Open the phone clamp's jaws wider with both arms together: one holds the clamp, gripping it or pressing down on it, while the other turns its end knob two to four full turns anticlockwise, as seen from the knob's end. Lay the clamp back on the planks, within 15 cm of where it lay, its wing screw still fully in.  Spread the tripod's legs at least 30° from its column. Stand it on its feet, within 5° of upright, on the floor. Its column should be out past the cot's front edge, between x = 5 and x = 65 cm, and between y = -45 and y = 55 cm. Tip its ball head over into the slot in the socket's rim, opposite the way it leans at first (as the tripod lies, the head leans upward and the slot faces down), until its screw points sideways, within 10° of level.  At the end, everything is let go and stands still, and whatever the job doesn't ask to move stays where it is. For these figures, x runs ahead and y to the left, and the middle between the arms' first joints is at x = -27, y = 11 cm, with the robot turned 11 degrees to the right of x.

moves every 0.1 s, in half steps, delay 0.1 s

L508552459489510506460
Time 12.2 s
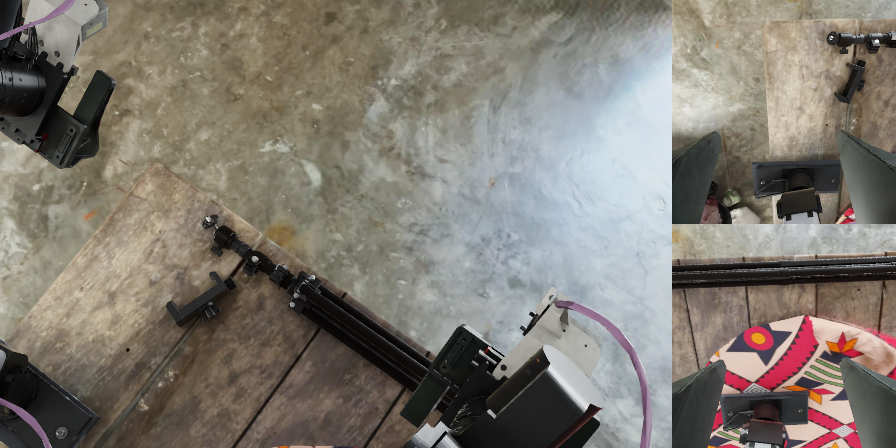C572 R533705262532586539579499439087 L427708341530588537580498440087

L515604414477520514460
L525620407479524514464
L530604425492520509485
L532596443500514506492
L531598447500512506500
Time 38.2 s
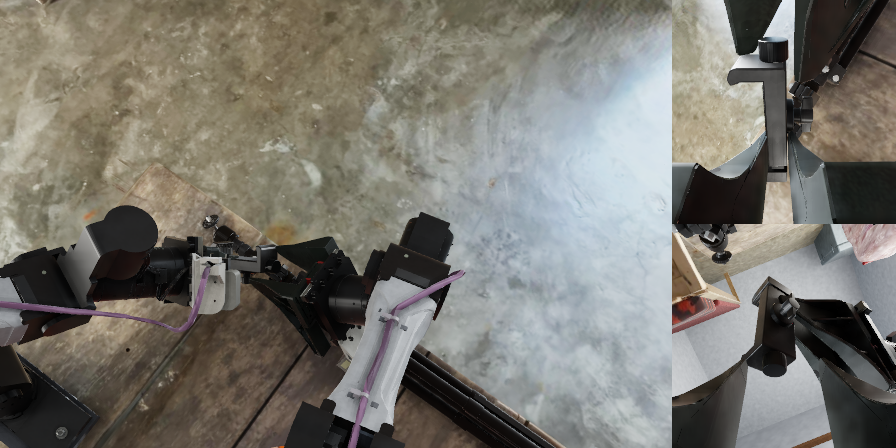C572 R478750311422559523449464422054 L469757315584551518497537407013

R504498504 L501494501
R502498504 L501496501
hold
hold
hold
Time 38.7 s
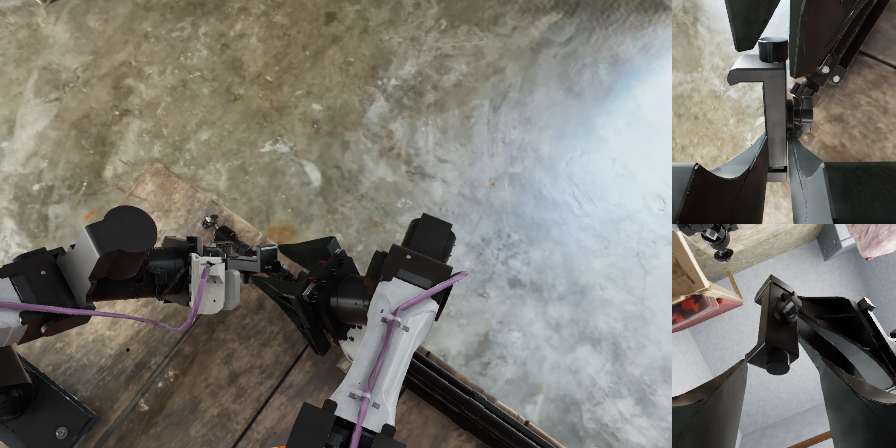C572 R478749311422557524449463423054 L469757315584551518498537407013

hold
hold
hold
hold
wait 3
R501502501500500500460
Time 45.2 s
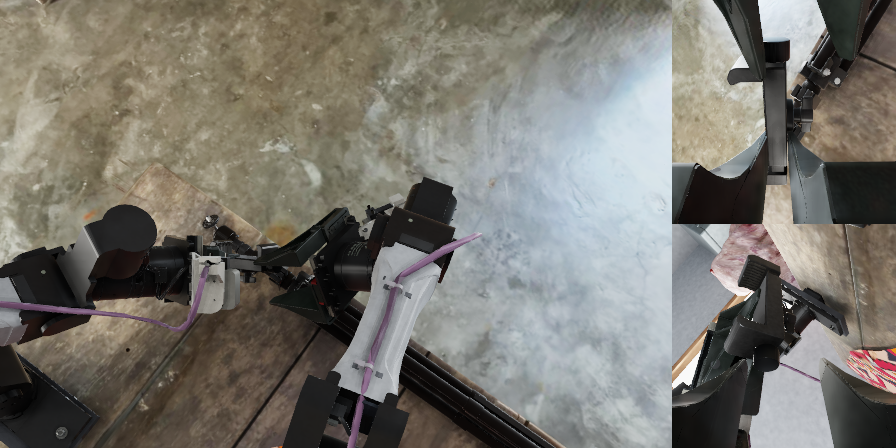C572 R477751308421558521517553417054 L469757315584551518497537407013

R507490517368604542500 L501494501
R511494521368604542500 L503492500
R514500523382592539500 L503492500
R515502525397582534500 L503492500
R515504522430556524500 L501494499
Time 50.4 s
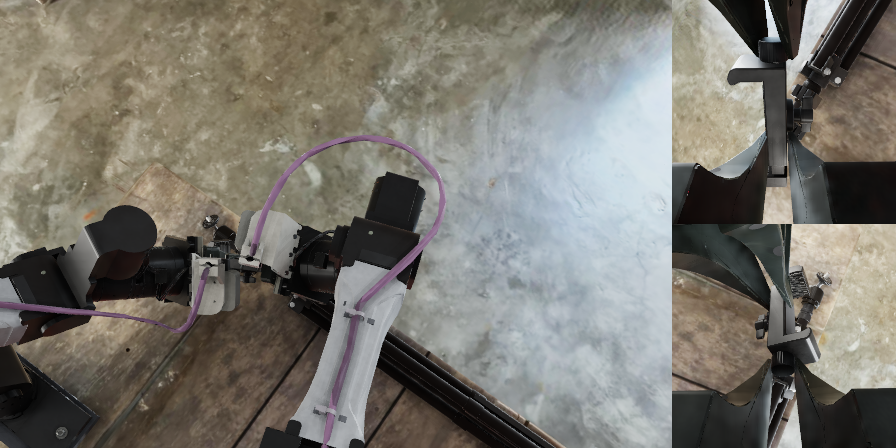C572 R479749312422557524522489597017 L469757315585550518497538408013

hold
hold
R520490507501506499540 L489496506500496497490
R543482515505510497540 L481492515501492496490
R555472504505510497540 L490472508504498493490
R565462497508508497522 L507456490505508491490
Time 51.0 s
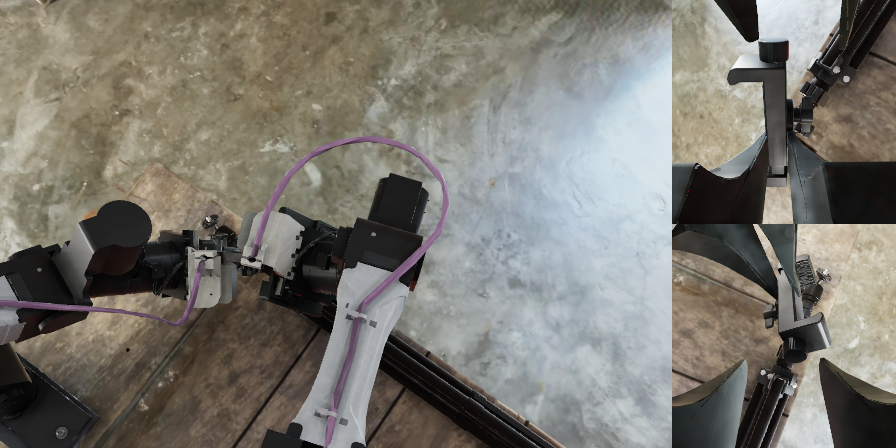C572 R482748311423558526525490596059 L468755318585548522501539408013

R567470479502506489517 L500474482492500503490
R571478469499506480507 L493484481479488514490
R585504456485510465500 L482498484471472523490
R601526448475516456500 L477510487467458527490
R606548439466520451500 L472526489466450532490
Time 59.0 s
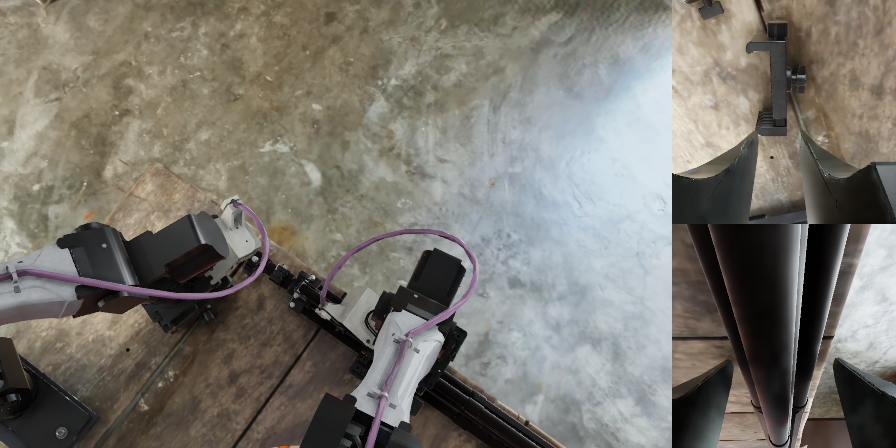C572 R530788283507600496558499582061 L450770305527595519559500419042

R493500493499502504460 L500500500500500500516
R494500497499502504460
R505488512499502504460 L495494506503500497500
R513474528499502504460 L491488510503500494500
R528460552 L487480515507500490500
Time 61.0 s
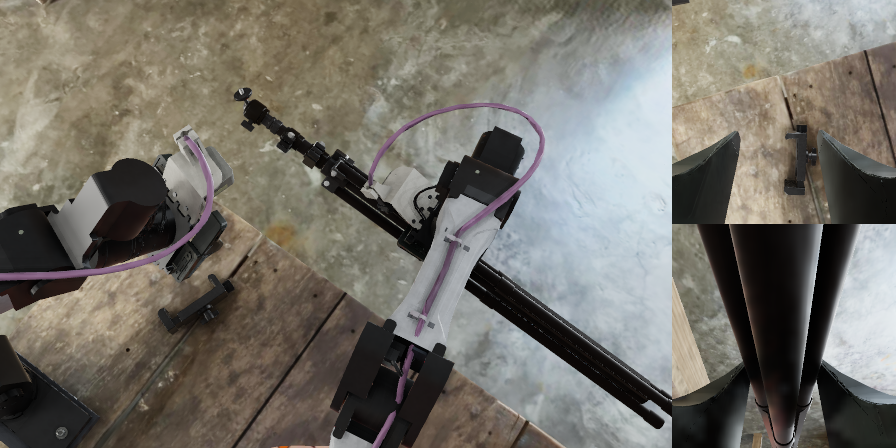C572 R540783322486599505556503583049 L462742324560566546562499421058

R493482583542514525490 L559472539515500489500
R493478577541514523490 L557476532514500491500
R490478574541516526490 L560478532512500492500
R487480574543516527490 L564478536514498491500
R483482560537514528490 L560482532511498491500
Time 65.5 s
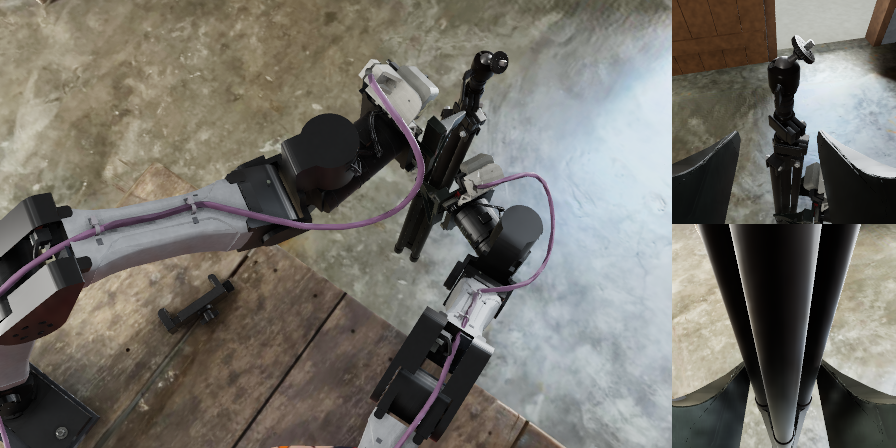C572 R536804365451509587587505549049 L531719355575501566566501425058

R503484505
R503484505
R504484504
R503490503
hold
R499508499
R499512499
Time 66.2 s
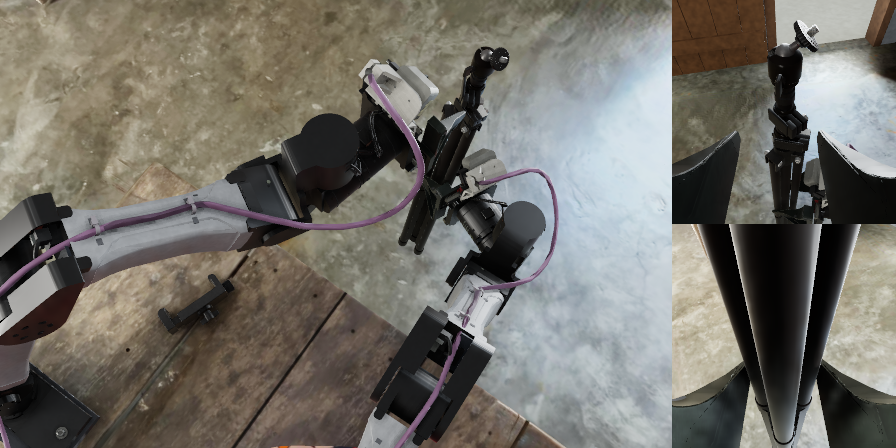C572 R537801366451508587587503549049 L531719355575501566566501425058

R499512499
R500512497
R498512496
R497512497
R497512497
R497510497
R498510496 L518494510
R498510496 L535486521
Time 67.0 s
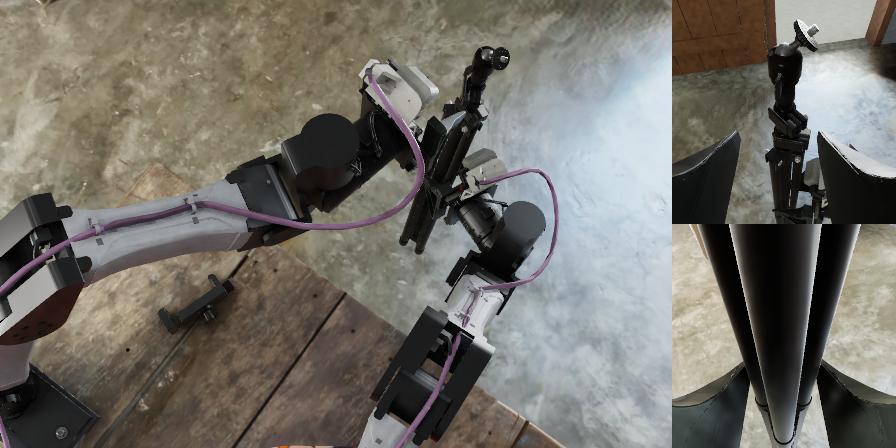C572 R537801367451508587587503548049 L532718356575501566566500425058

R497510497 L546488530
R497510497 L541498532
R497510497 L533504527
R498510496 L524506524
R498510496 L518506525
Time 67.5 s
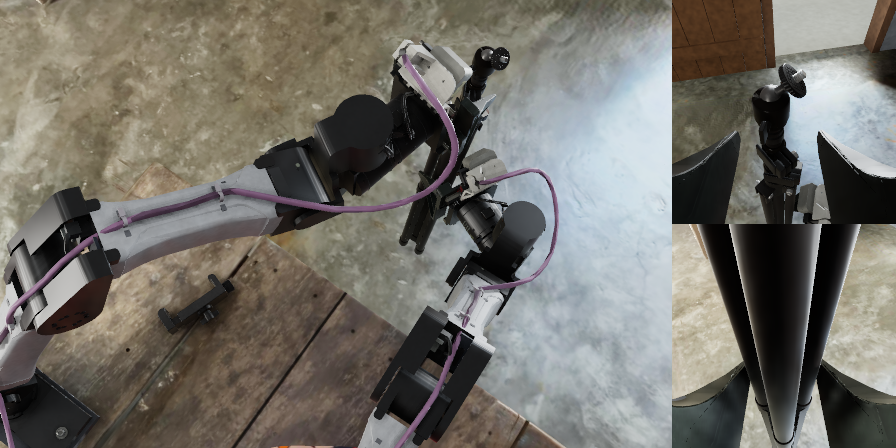C572 R537801366451508587587503548049 L540716360575500566566500425058

R497508497 L514506526
R499506499 L511508526
R499506499 L510510525
R499504499 L510510522
R499504499 L511510521
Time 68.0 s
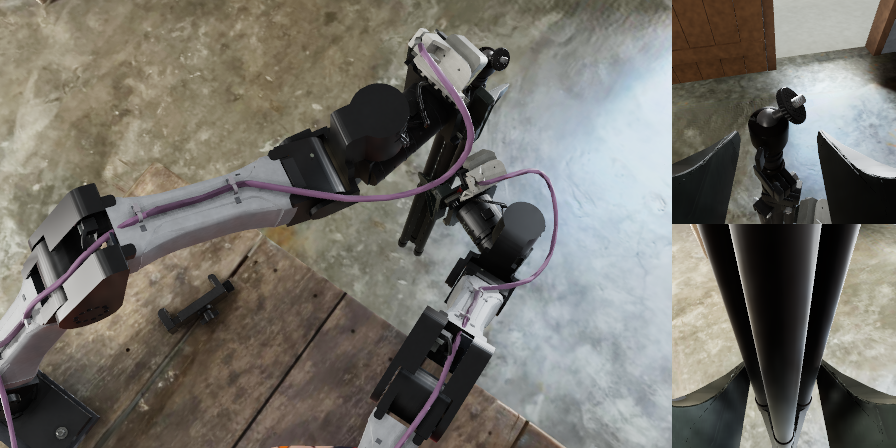C572 R537802366451508587587503548049 L544715363575500567567500425058

R499506499 L510512519
R500504500 L504512517
L501512514
L498510511
L499510510
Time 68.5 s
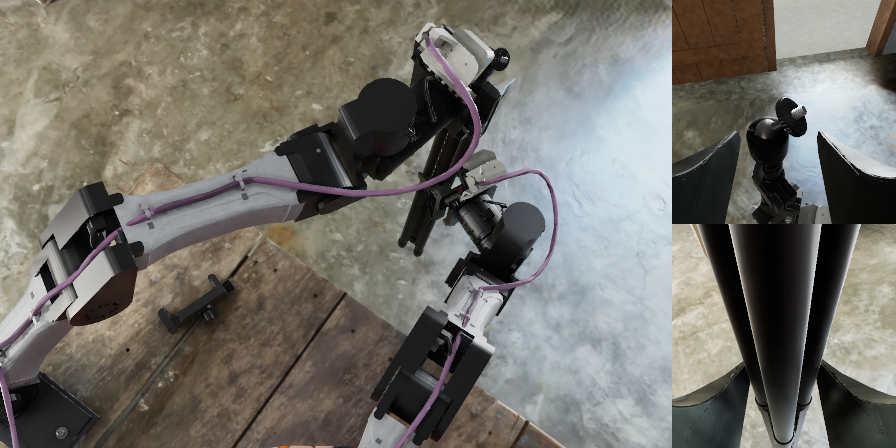C572 R537802366451508587587503548049 L545715364574500567567500426058

L499512510
L499512510
L499510510
L499506507
hold
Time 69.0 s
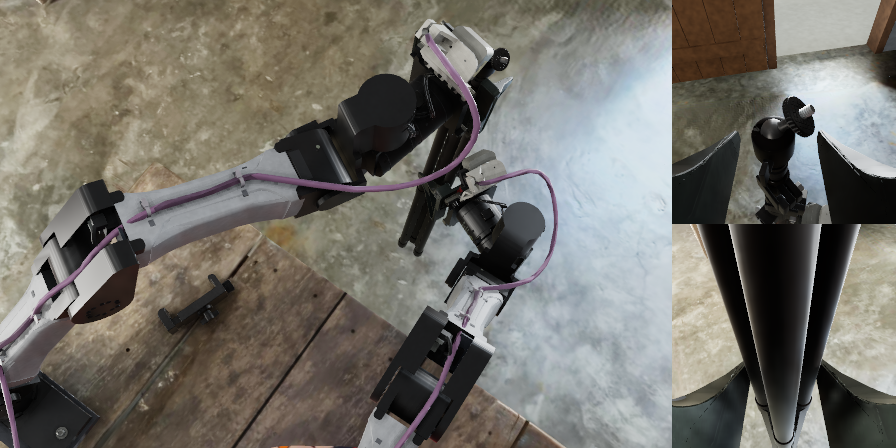C572 R537802366451508587587503548049 L544717365575501566566500425058

hold
hold
L500500497501500501460
L500500497501500501460
L501500499501500501460
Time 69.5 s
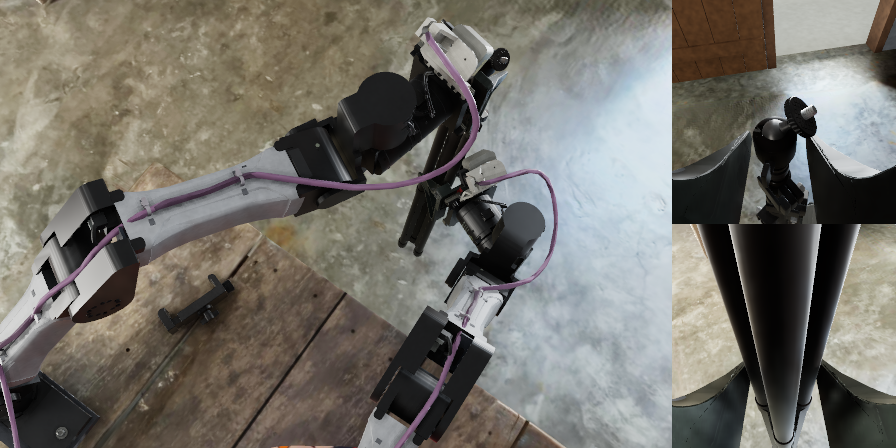C572 R537802366451508587587504548049 L545717365575501566566500425028

L501500499500500500473
L501500499500500500472
L500500497500500500472
hold
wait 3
R501498499501500499518
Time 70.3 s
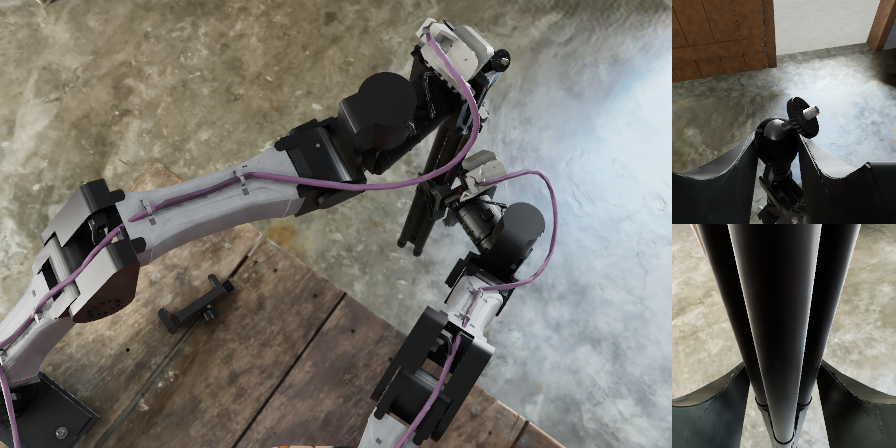C572 R537802366451508587587504548049 L545717365575502566566501425029

R501500499501500499518
R501500496500500500516
R499512486 L497482500
R504516477 L496464499504500493490
R508516470 L496462499504500493490
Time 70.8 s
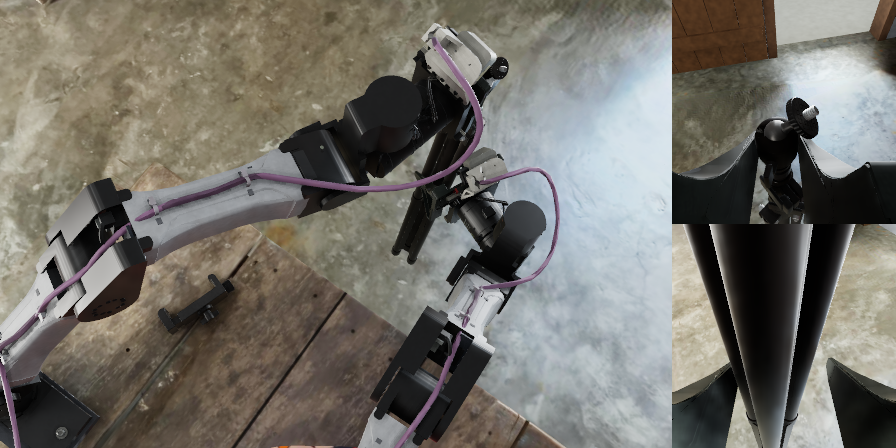C572 R537800367451507587587501549066 L545722365575506566566502425029

R511516467495502503500 L496464499504500493490
R511514467495502503500 L496464499504500493490
R508504470 L496466499504500493490
R506500473 L494470497504500496490
R504496477 L494474497
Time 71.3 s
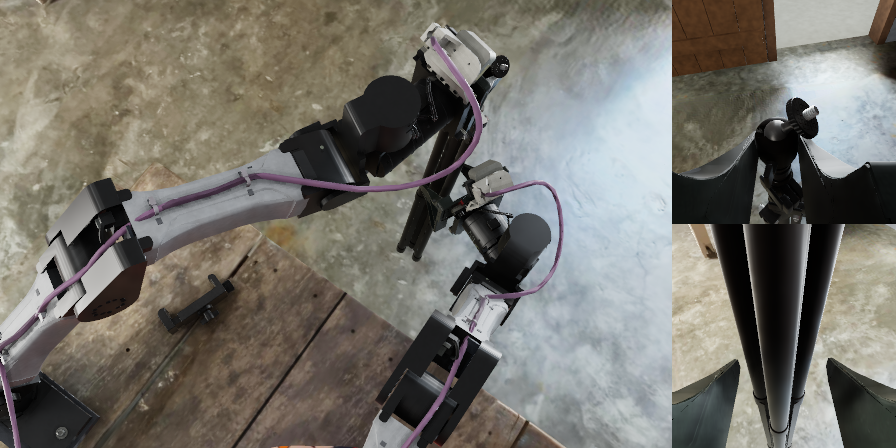C572 R539803363452507587588502548066 L545721366575504566566501425029

R503494479 L494474497
R503494479 L494476497
R500496482 L494476497
R501498484 L496478499
R499498486 L496484499
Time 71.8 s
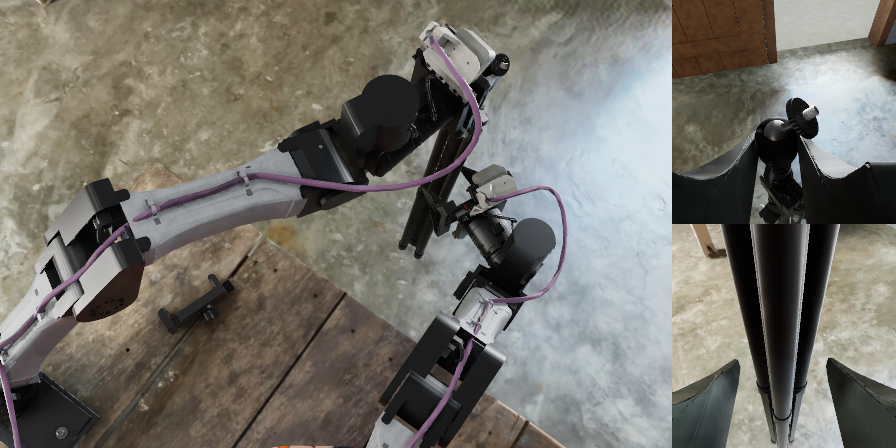C572 R540802361452507587588503548066 L545719365575503566566501425029

R498498487 L499494499
R498498487
R499500489 L501506501
R501498490 L501508501
R501500493 L501508501
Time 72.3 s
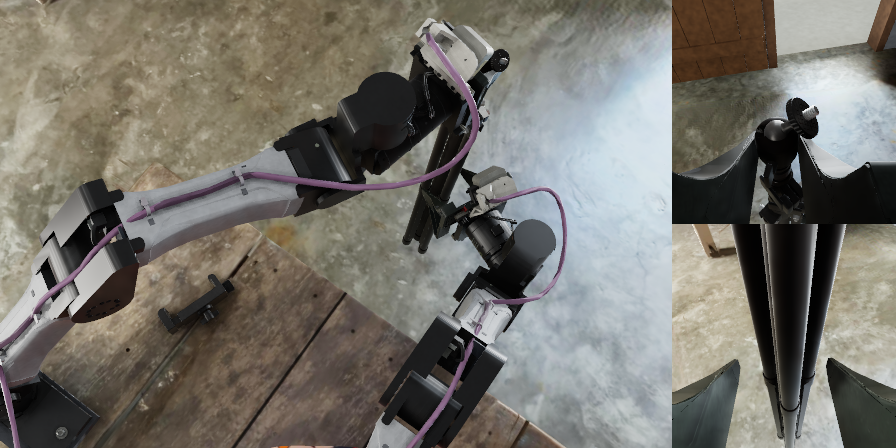C572 R540802360452508587587503548066 L544717365575502566566501425029

L501508501
L501508501
L501506501
L503508500
L503506500
R503500505500500500460 L501506501
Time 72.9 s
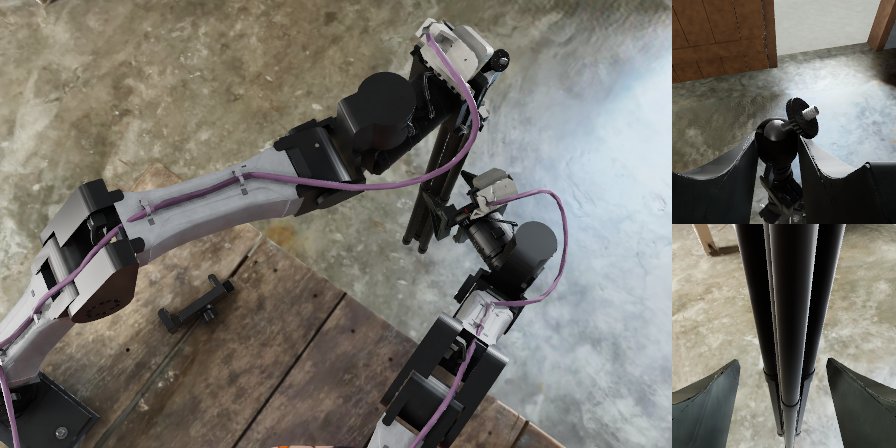C572 R540802360452508587588503548066 L544717365575502566566501425029

R508500510500500500460 L501506501
R508498510500500500460 L501506501
R508498510501500499474 L501506501
R503502505500498500483 L501506501
R503504505500498500487 L503504500
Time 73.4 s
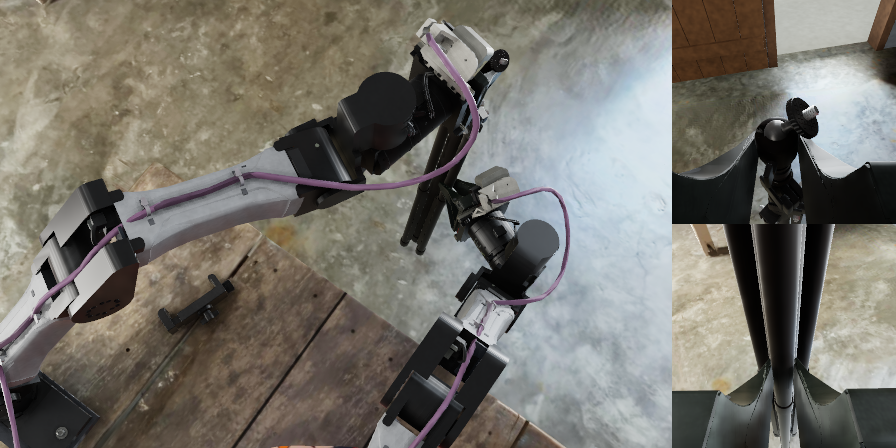C572 R541801360452508587588503548015 L544717365575502566566501425029

R503502505500498500487 L503504500
R503504505500500500487 L503504500
R510490498499502499490 L503508500
R519478490497502497490 L501512499
R526482483493502493490 L501518499
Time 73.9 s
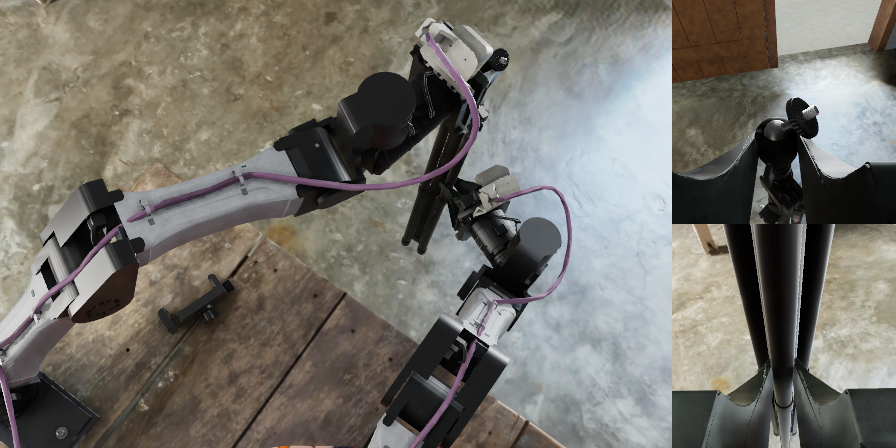C572 R541801360451509587587503549015 L544717365575502567567501425029

R533484476490504491490 L500526500499500504490
R537500468485506487490 L500536500499500507490
R536518463481506485490 L499546501499500510490
R537536458479506484490 L499554501501500511490
R542548457479508481490 L497556503503500511490
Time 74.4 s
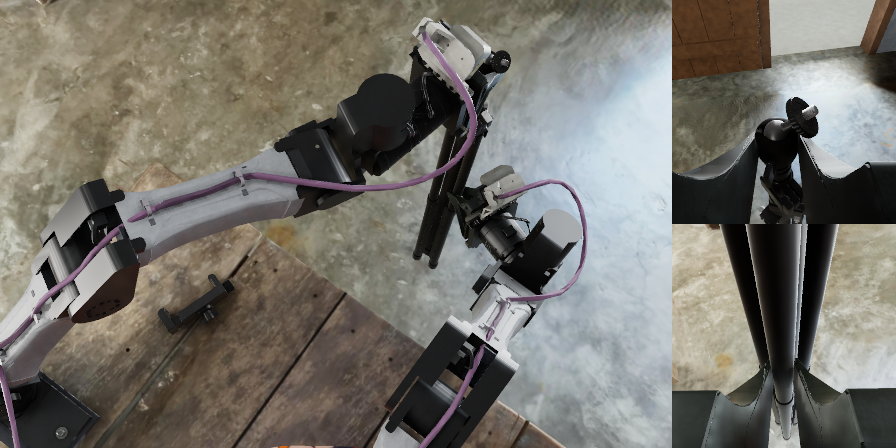C572 R544803355449522583586504551015 L545719364576502565565497424029

R546556458478508480490 L496552507506498511490
R552564458478510477490 L494546513506496511490
R556572459476512476490 L492542517509494511490
R555590450473514476490 L490544520509494511490
R555608445469514475490 L489546525511494512490
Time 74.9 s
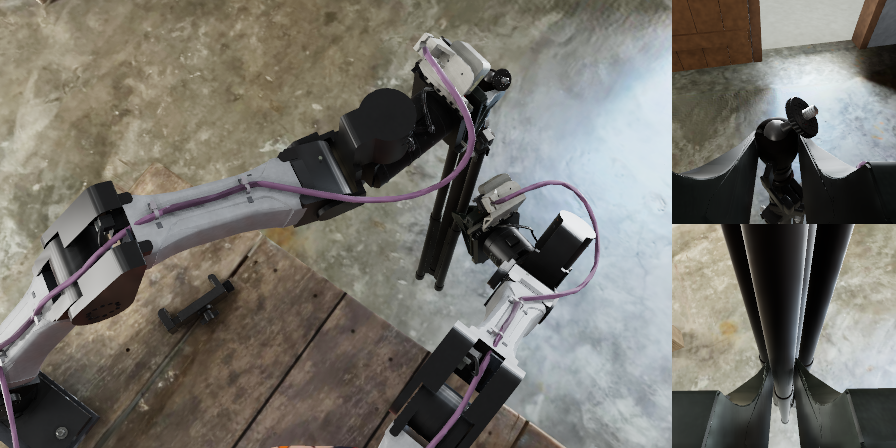C572 R547807350449534579585503553015 L546723361578502563563494423029

R549624439465514476490 L489548525511492512490
R545636435462512477490 L489542528511492512490
R537648429459512477490 L487536526511492512490
R533640427458512478490 L487524526512492511490
R530630428458512478490 L487510526513492506490
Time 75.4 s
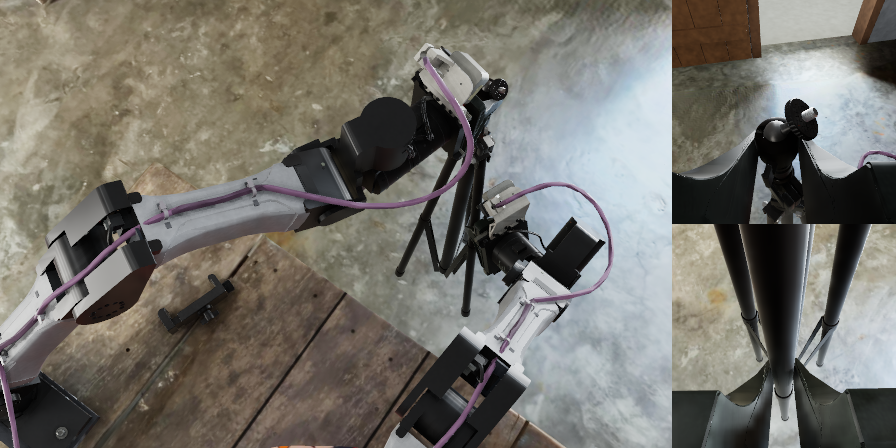C572 R552815345454547575586501552015 L546729361578505563563496422029

R525618431462510479490 L487498526513492504490
R520610432465508482490 L487494526511492502490
R515602438468508488490 L486496525507490501490
R510594444474506490490 L487498523506490500490
R506586452478504494490 L487498523503490500490
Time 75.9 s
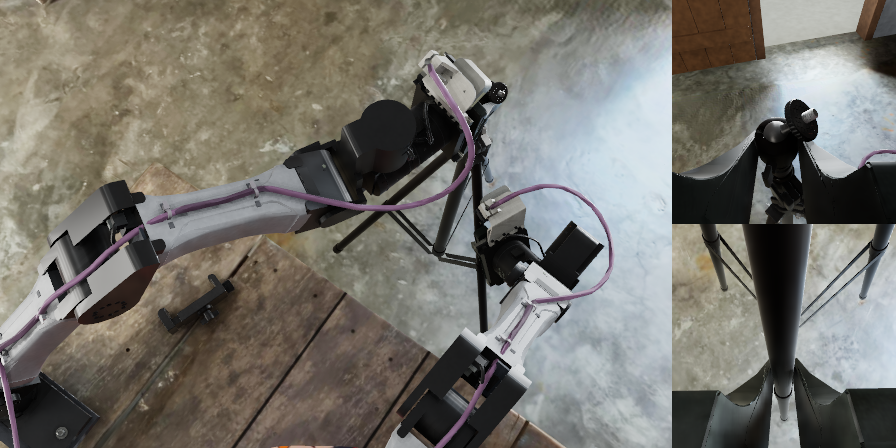C572 R555820341461558571587500549015 L547729362578503562562501422029

R500584452481502497490 L487502521500490500490
R499580453483502498490 L487504521500492500490
R496580453484502499490 L490504518500494500490
R495570458484502499490 L491502516
R493552466489500501490 L493496510
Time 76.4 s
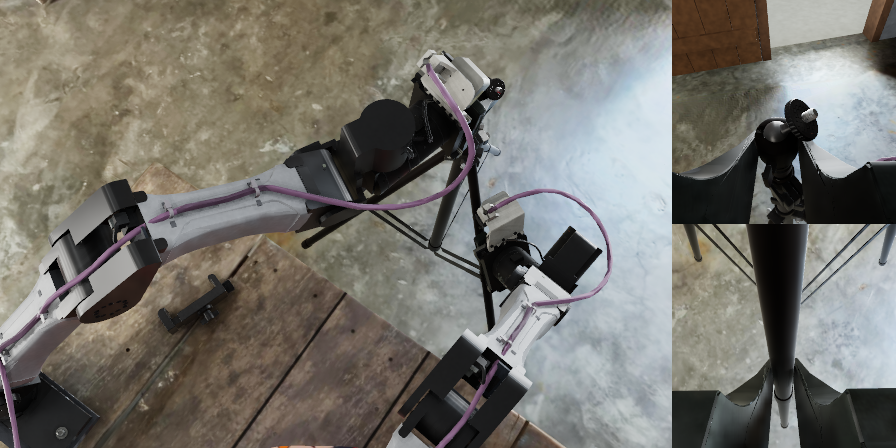C572 R556825338463562569588500548015 L546730363576503564564501424029

R492530479493500502490 L497492503
R491510492 L501492496
R493496502 L507496490
R495490506 L508498485
R496490504 L508496485
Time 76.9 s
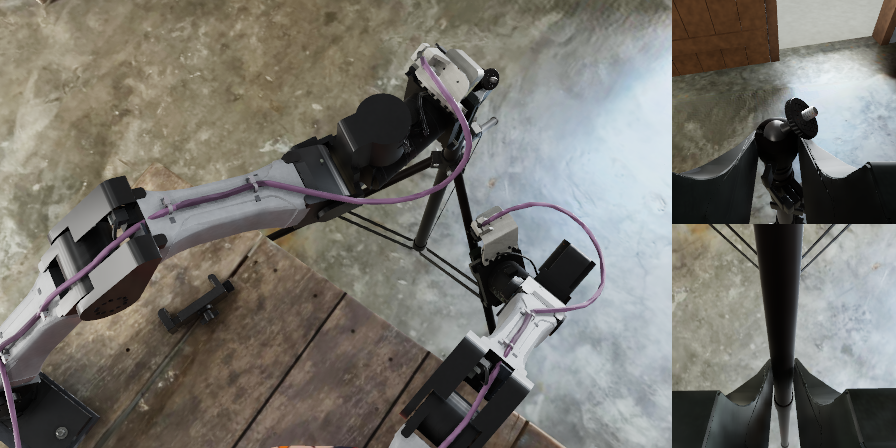C572 R556831334463566566588501548015 L544729366574502567567502426029

R496490507 L506498487
R496490504 L506496487
R497490506 L506496487
R496490504 L508496488
R497490506 L508496488
R497490506 L507496490
R499490507 L507496490
R500490506 L507496490
R500490506501500501532 L505496491
R500490506501500501532 L505496491
R502490507503500500524 L505496491
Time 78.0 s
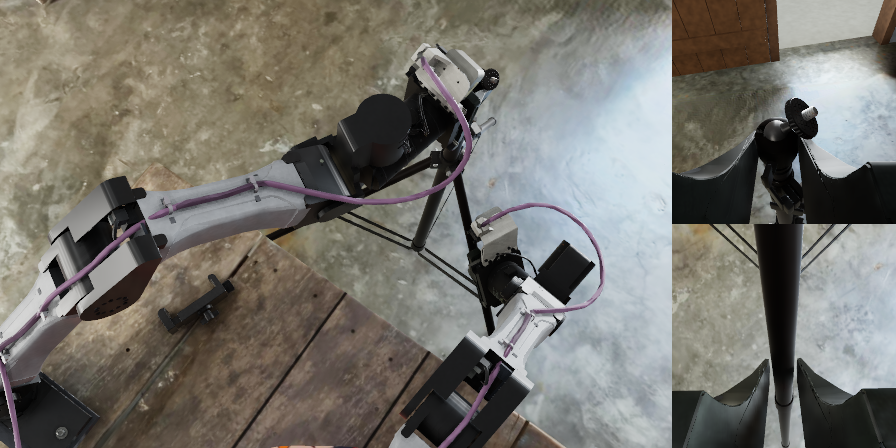C572 R555832334462566565588503547045 L544729366574502567567502426029

R503490508 L504496493
R503490508 L504496493
R503490508 L504496493
R505490507 L503496494
R505492507 L500496497
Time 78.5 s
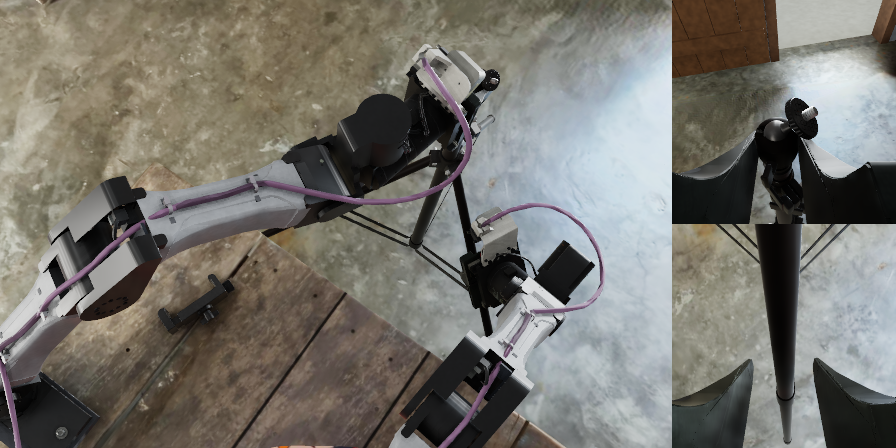C572 R555831334462565566588504547045 L544729366575502566566503425029

R505492507
R519470490503502497500 L499532499495500503490
R535448473503504497500 L497566497493498507490
R544422467505504494500 L497584497493498507490
R549400472508502491500 L496596499495498509490
